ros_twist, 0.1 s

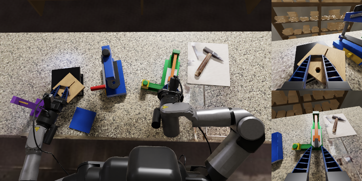R 433 -136 183, 71 -13 -69, -19 -98 -1, 31. L 439 465 120, 95 -21 -24, -21 -98 1, 39. Camera 147 1 1083, 28 5 -96, 2 -100 -4

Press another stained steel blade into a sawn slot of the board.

right_twist: {linear: {x: 0.000, y: 0.000, z: 0.000}, angular: {x: 0.00, y: 0.00, z: 0.00}}
right_gripper: {position: 0.032}
left_twist: {linear: {x: 0.000, y: 0.000, z: 0.000}, angular: {x: 0.00, y: 0.00, z: 0.00}}
left_gripper: {position: 0.036}
